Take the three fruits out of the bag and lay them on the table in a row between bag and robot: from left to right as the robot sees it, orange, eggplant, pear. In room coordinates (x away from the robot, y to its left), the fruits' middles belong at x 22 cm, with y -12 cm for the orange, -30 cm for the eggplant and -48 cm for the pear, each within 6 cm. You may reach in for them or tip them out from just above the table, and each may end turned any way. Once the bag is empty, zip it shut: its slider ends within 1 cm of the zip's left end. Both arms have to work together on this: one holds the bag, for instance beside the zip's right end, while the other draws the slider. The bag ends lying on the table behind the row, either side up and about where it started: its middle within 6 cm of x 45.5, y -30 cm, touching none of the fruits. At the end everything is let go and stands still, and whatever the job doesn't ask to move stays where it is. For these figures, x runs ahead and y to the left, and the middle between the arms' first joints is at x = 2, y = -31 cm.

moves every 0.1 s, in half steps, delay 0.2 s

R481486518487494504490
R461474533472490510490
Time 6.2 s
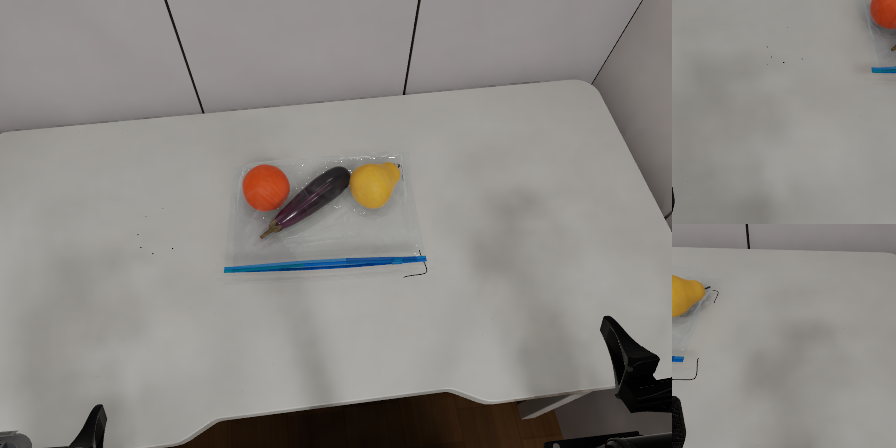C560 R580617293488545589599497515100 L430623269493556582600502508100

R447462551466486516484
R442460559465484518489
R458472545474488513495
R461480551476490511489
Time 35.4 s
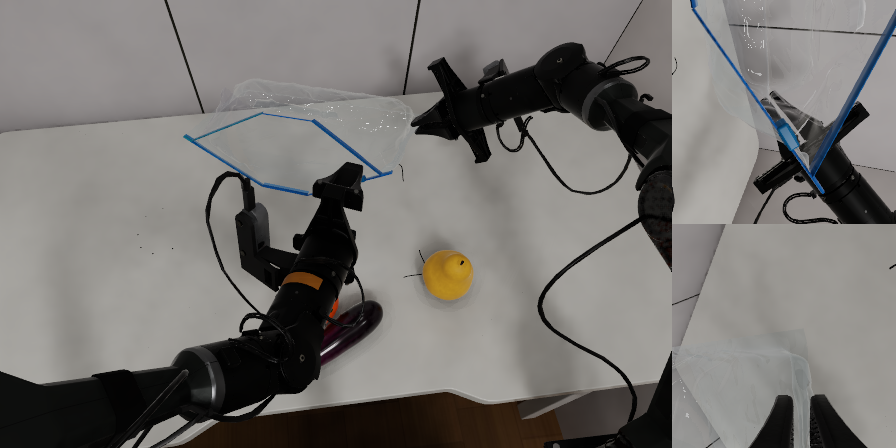C560 R530648381434569528552570451007 L505628335529527592505404527100

L522516558
L517528537498502498495
L512540514498504498495
L510544497498502500494
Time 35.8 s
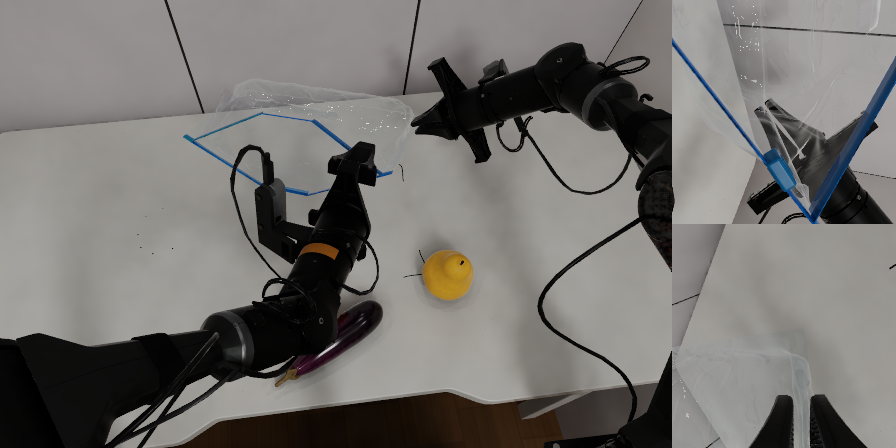C560 R530648381434569528552570451007 L508631344529527592505404527098

L505540493500502500494
L504536488500502500494
L504526488500502500494
L502520486500502500494
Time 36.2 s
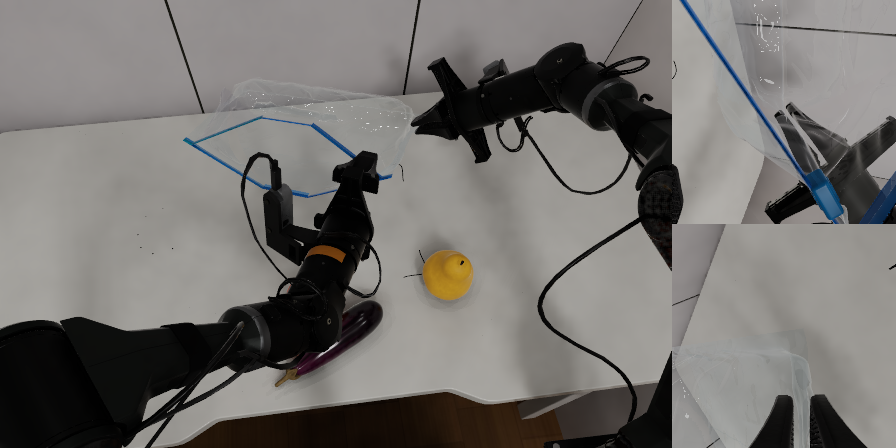C560 R530648381434569528552570451007 L509637344529527592504404527090

L500518486500502500494
L500520484498502502494
L500518486498502502494
L498514484498502502494
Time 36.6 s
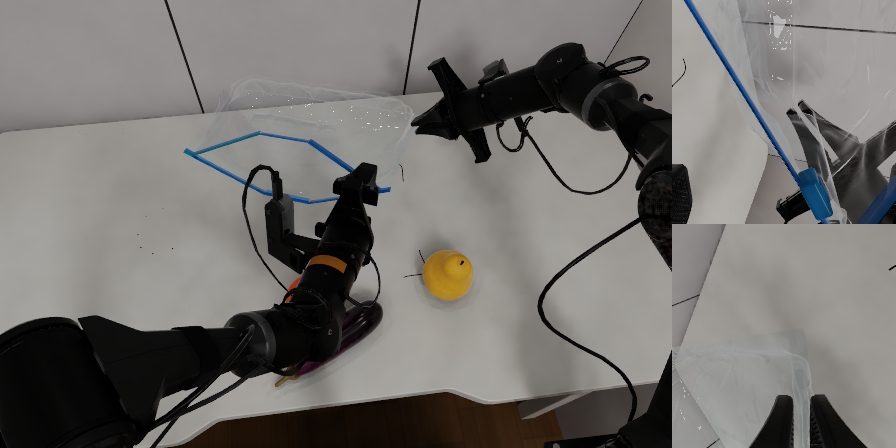C560 R530648381434569528552570451007 L510639343530527592504404527082

L496512481500502500494
L496510481500502500494
L498506486500500500494
L499504490500502500494
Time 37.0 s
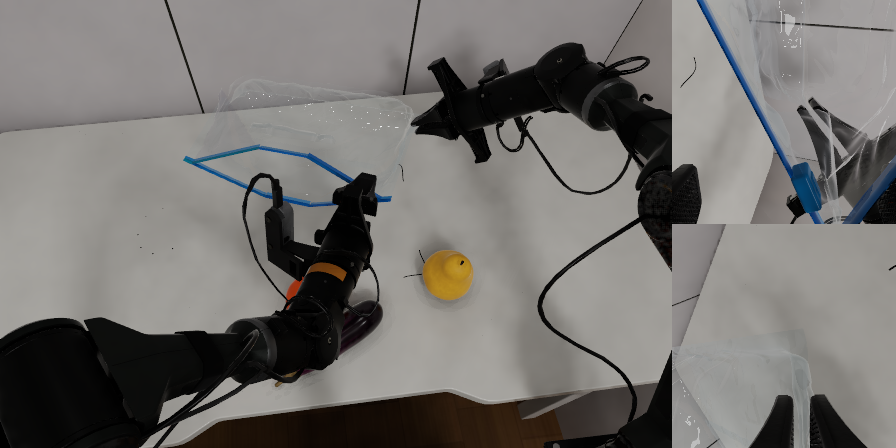C560 R530648381434569528552570451007 L509641341530527592504404527074

L499502492500502500494
L497504494498500500494
L499502494498500502494
L499502494498500502494
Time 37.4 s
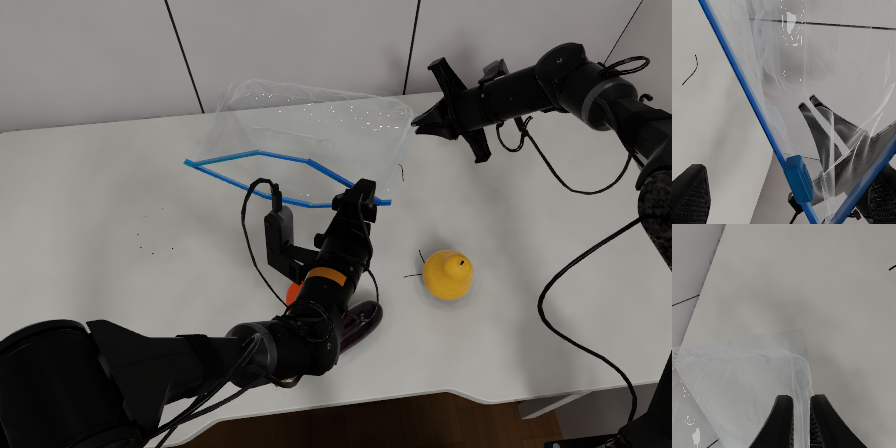C560 R530648381434569528552570451007 L509641341530527592504404527066

L499502494498500502494
L499502496500502500494
L499500496500502500494
L499502496498502500494
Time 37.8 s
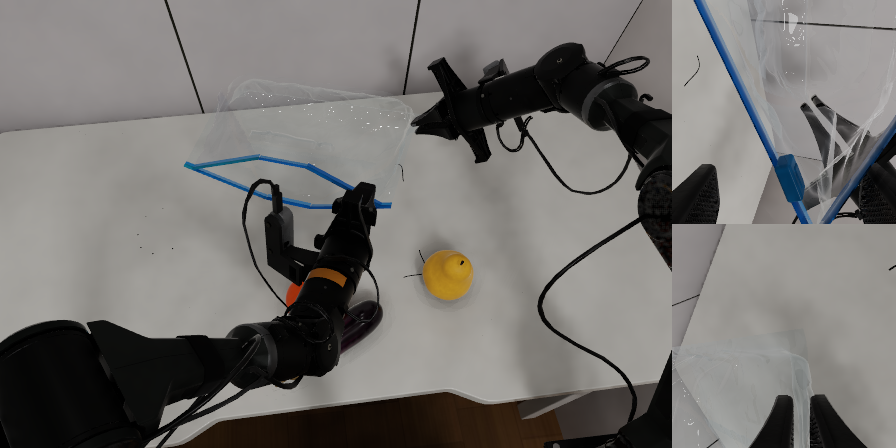C560 R530648381434569528552570451007 L509641341529527592505404527058

L497502496498500500494
L497502496498500500494
L499502496500500500494
L497502496500500500494
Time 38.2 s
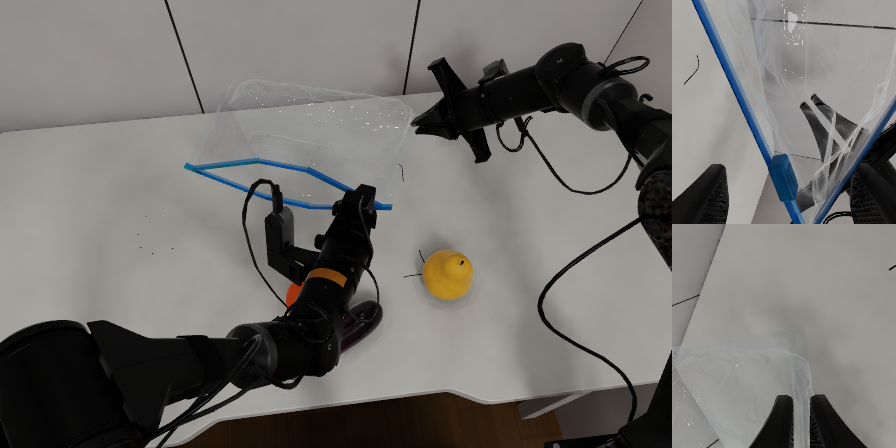C560 R530648381434569528552570451007 L509641340530527592504404527050

L497502496498500500494
L499502496498502500494
L499502496498502500494
L499504496498500500494
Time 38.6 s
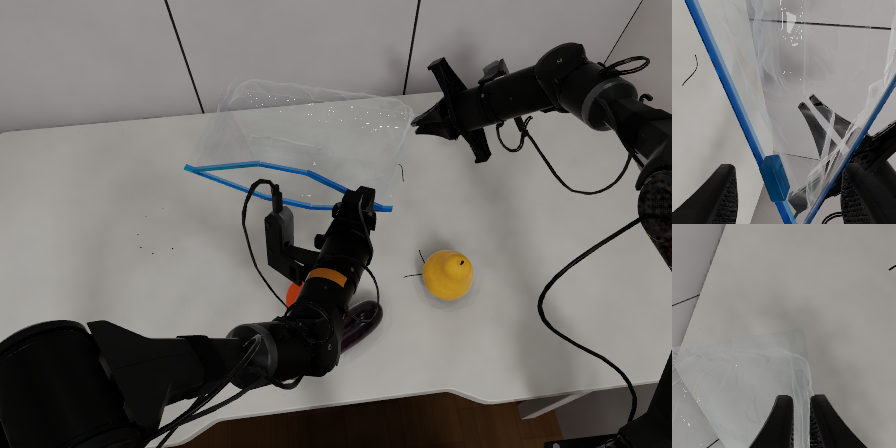C560 R530648381434569528552570451007 L509641341530527592504404527042

L497504496498502500494
L499502496498502500494
L497504496498500500494
L497504496498500502494
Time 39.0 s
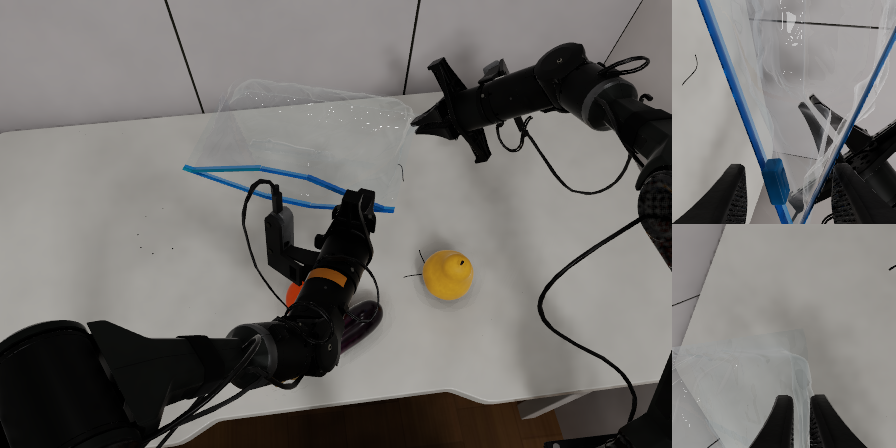C560 R530648381434569528552570451007 L509641341530527592504404527034

L497504496498500502494
L497504496498502502494
L497504496498502502494
L497504496498500500494
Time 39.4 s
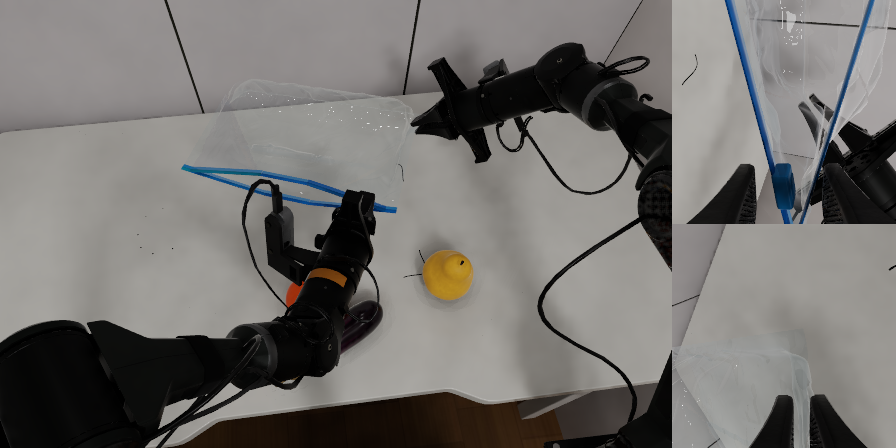C560 R530648381434569528552570451007 L509641341530527592504404527026

L497504496498500500494
L497502496498502500494
L497502496498502500494
L497504496498500502494
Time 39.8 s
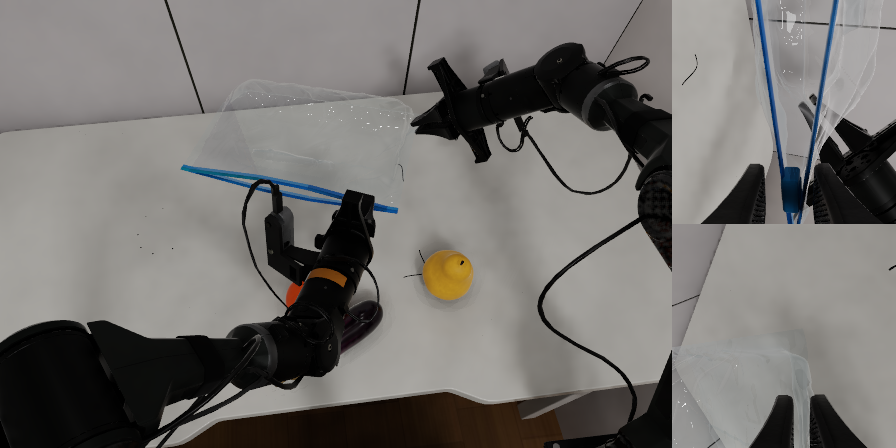C560 R530648381434569528552570451007 L509641341530527592504404527018

L497504496498500502494
L497502496498502502495
L497502496498502502495
L497504496498500502495
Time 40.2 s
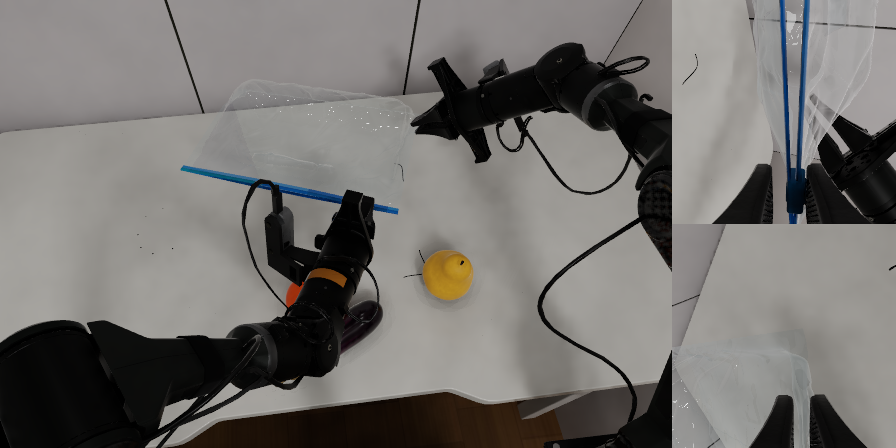C560 R530648381434569528552570451007 L509641340530527592504404527013

L497504496498500502507
L499502496
L497502496
L497502496
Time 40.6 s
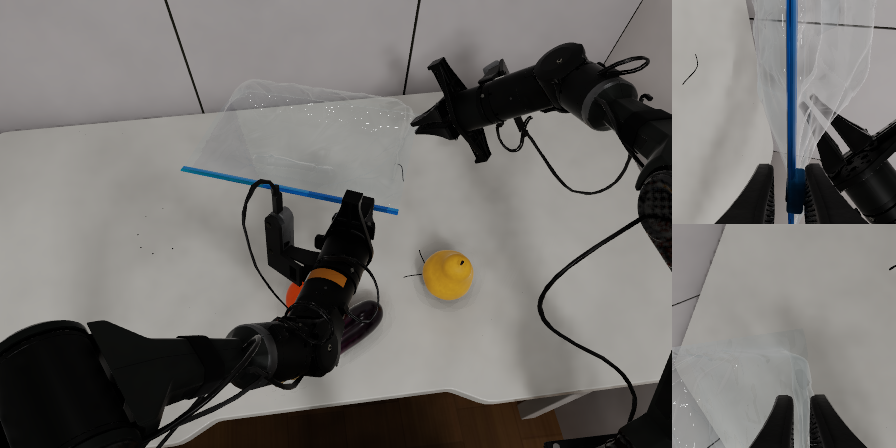C560 R530648381434569528552570451007 L509641340530527592504404527013

L499502496
L499502496
L497502496
L499502496
L499502496
L499502496
L499502496
L499502496
L498502498
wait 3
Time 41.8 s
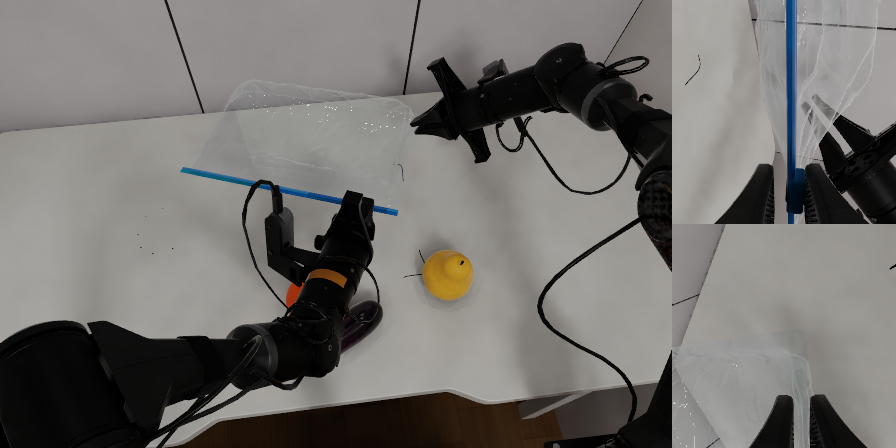C560 R530648381434569528552570451007 L509642340529528592504404528013

L477500503
L457500508
L433502515
L416504521
L429502519
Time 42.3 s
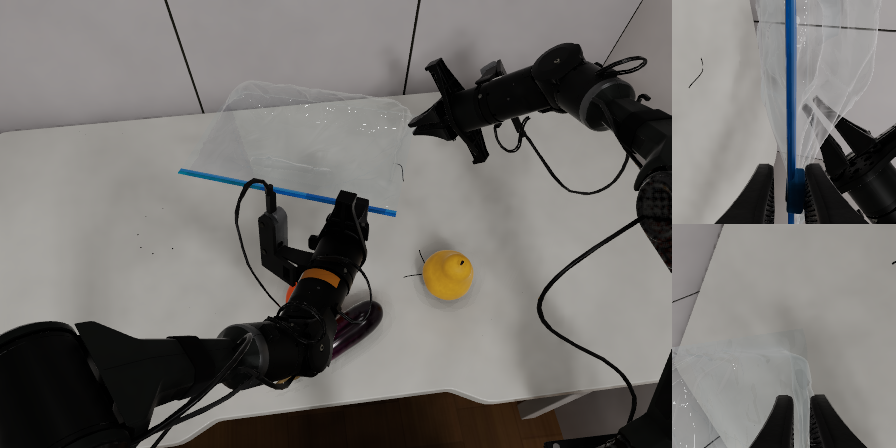C560 R529648380433569528552570451007 L505641341530528591505404528013

L427502518
L420502522
L427502520
L423502520
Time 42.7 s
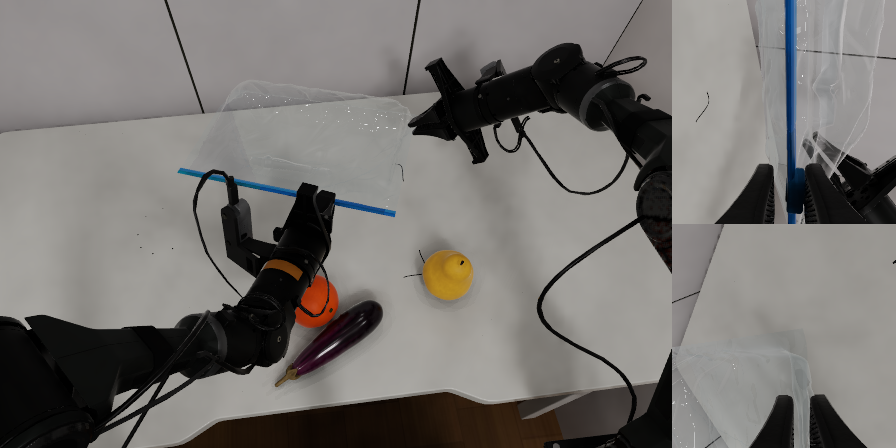C560 R529648380433569528552570451007 L493642344530528591505404528013

L416500521
L425500518
L423500520
L418502521
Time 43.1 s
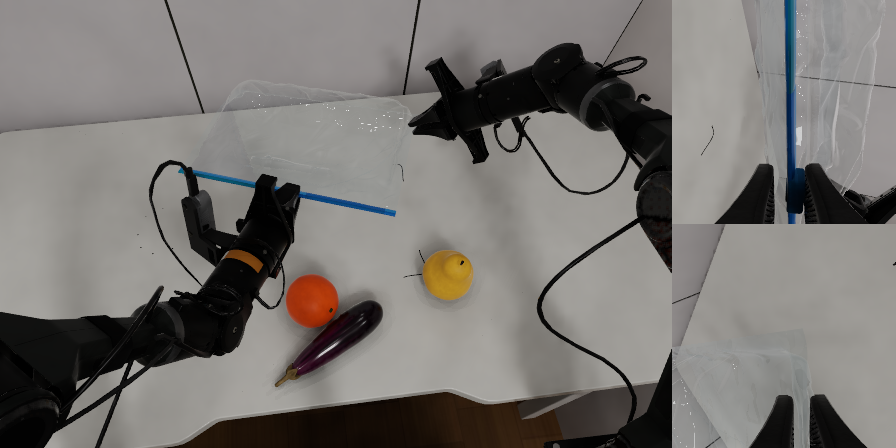C560 R529648380433569528552570451007 L481642347530528591505404528013

L425502518
L423502518
L419500519
L425500518
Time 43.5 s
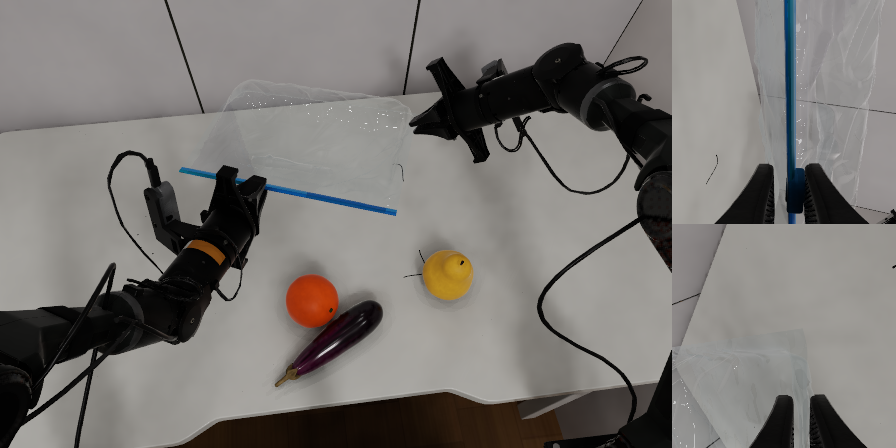C560 R529648381433569528552570451007 L470643350530529591505404528013

L431498515
L440496514
L446496513
L454496512
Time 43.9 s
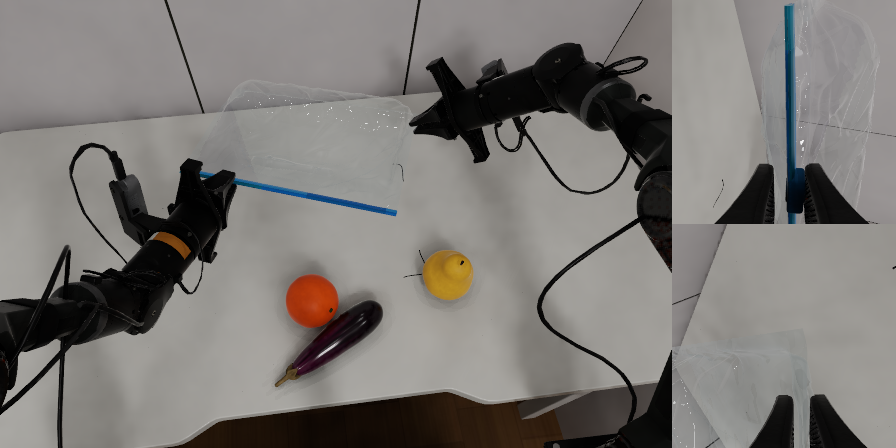C560 R529648381433569528552570452007 L459643352530529591505404529012

L470496510
L474496511
L476496511
L474496511
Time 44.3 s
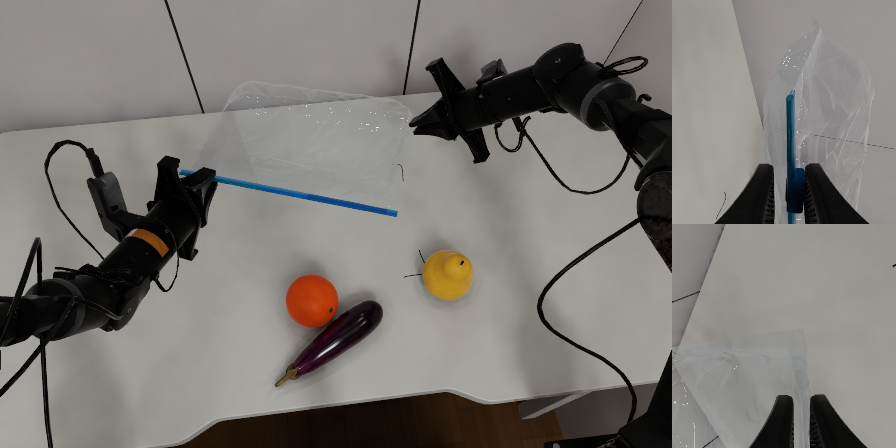C560 R529648380433569528552570452007 L454643353530529591505404529012

L476498511
L476498511
L476500511
L478500511
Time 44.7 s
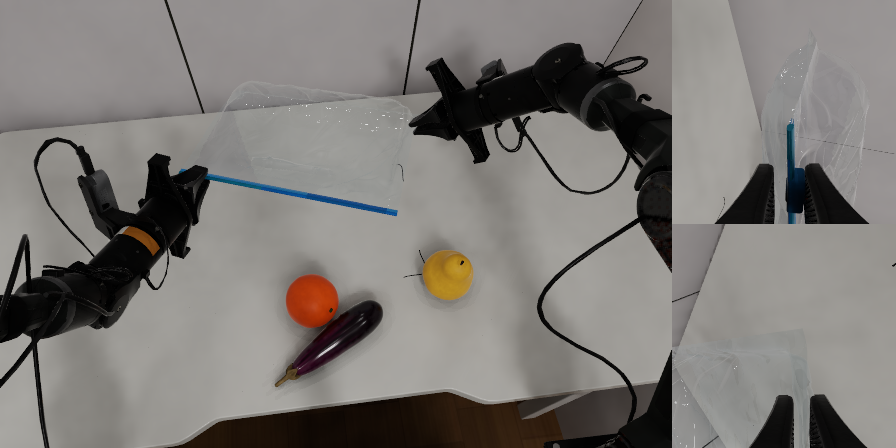C560 R529648380433569528552570452007 L451643354531529591505404529012

L485500508
L489498507
L491498507
L491498507
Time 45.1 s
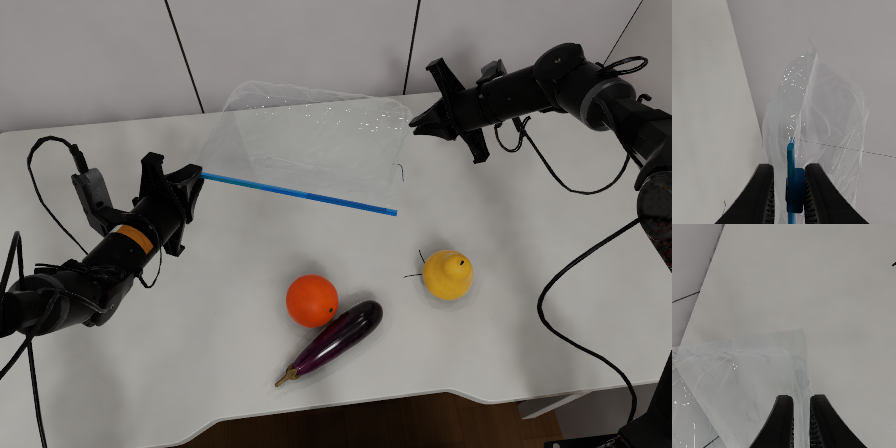C560 R529648380433569528552570451007 L449643354531529591505404528012

L491498507
L491498507
L491500507
L493500505
L496500503
L496498503
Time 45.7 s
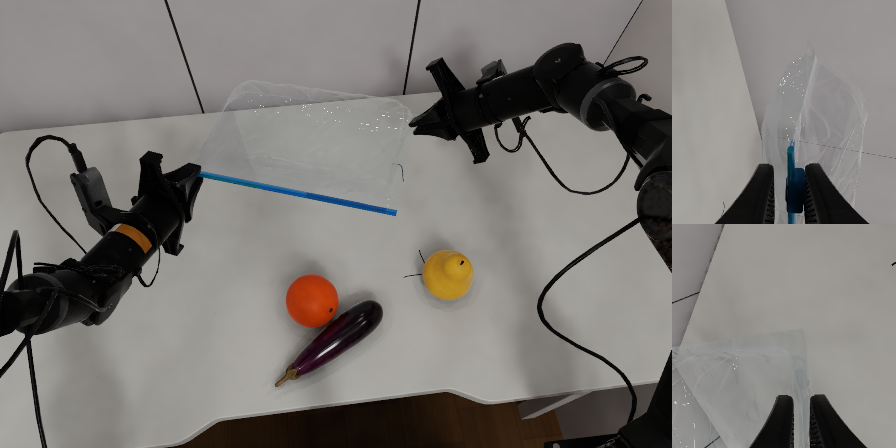C560 R529648380433569528552570451007 L449643355531528591505404528012

L496500503
L496500503
L496498503
L496498503
L496498503
L496500503
L496498503
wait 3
L492500503
L487500504
L490500503
L496500501
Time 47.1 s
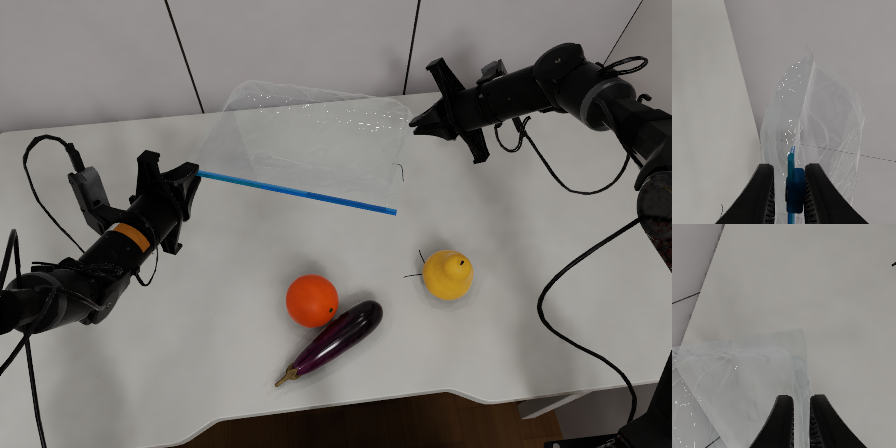C560 R529648380433569528552570451006 L448643355530528591504404528012

L498500502500500498533
L498500502500500498533
L502500500502502498521
R494500497 L508498499
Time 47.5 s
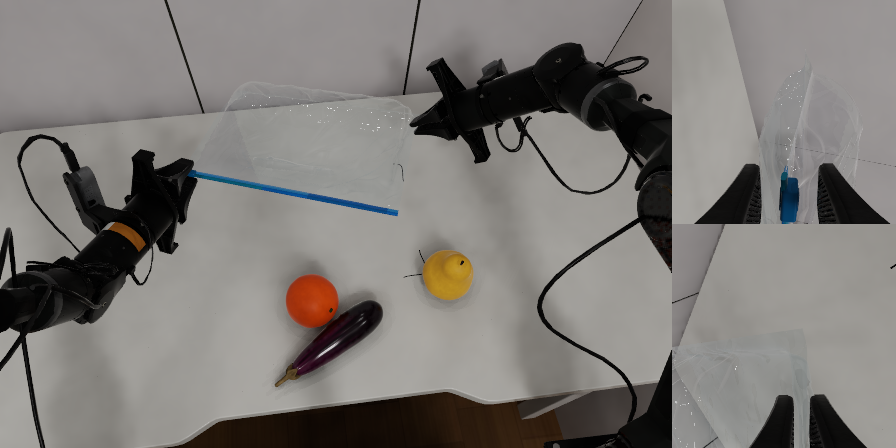C560 R530648381434569528553570452006 L446643356529528591503404529041

R494500497 L512498498
R494500497 L512498498
R494500497 L512500498
R494500497 L512500498
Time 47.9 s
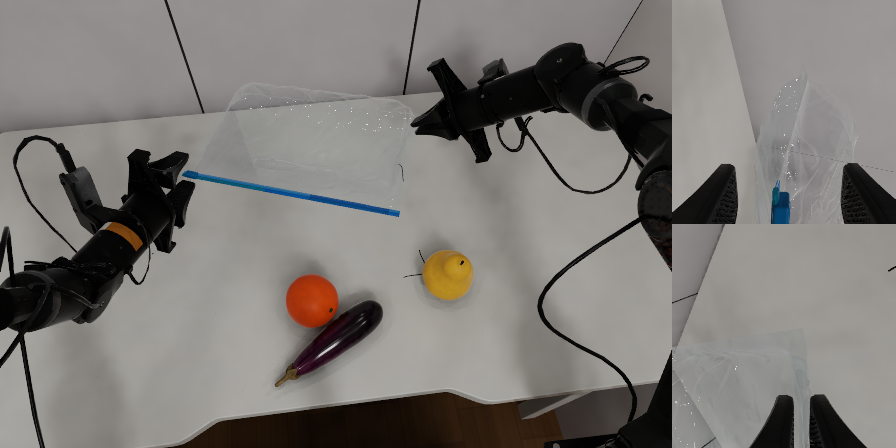C560 R530648381434569528553570452006 L445643356529528592503404528044

R496500499 L512500498
L504488470
L495476445
L497476447
L507490465497506510507
L517504478491506521507
R496526514506490501495 L524520489486506530512
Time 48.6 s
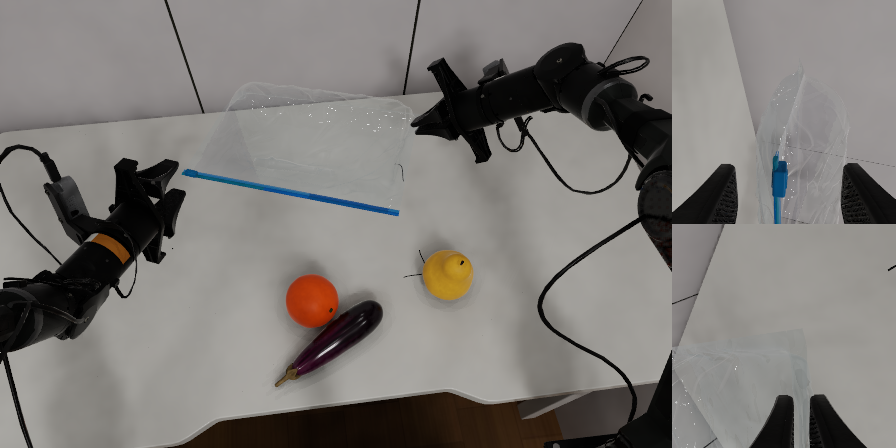C560 R530648381434569528553570452006 L443640350529528592504404528047

R493552525512478502495 L531532498483508536509
R492560529514474500495 L527526506486506532505
R493566533516470500495 L529524506486508530510
R493566535518466500495 L534528505484508532509
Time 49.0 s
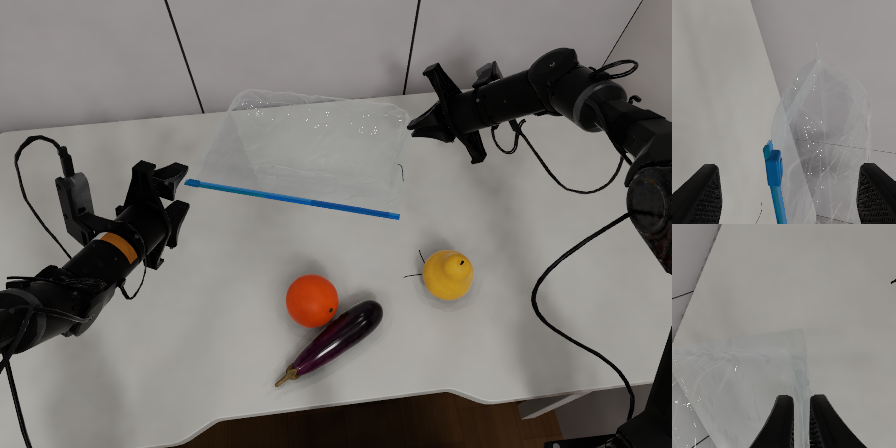C560 R529655384432568526556572458006 L446644349526540588521409536058

R494556531516468500495 L532526500484508528505
R494560527516470500495 L539532495480512532510
R494564527516470500495 L546538490475516535509
R496558518512478500495 L557540481471520538513
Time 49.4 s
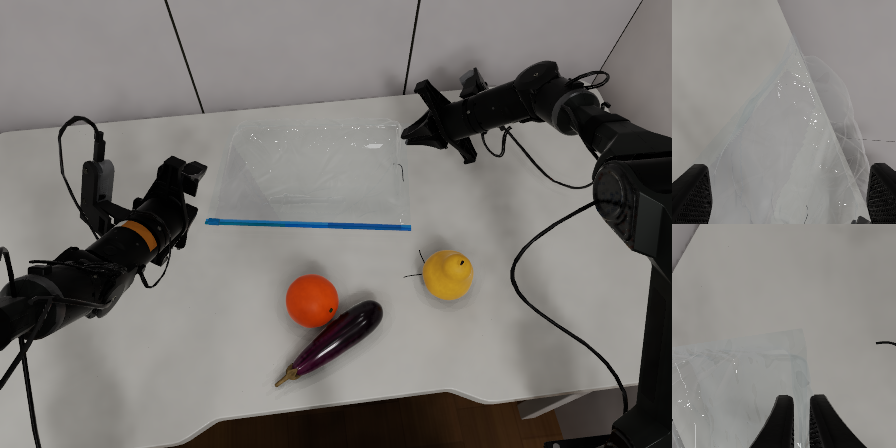C560 R528666389428567520562574474006 L450647350522551583536417542071

R497550506506488501495 L560540474471522538510
R498524500502494502495 L561538464469524536514
R500512500 L564536456469526534509
R502508500504496499523 L566532448467528532512
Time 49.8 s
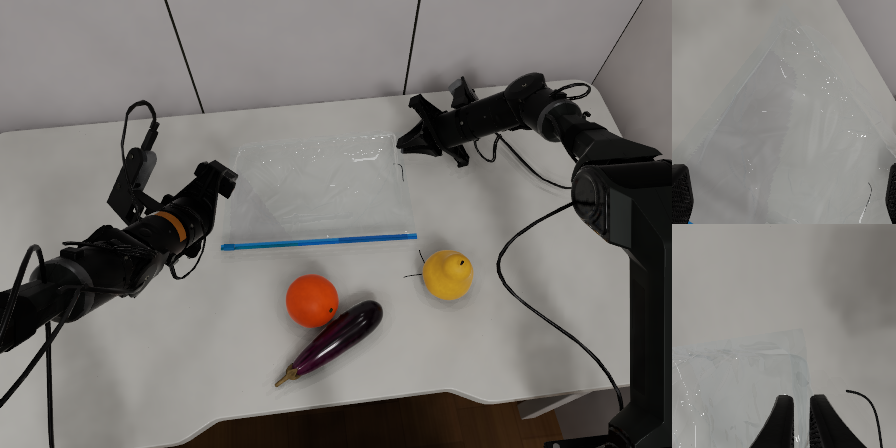C560 R527674391426565517562576481006 L458653348519567572556433548088

R504506501504496499523 L566530442468530530508
R504506501502496498515 L567526434466534528505
R504506501 L568522428466536526500
R504504501 L565518422467536524500
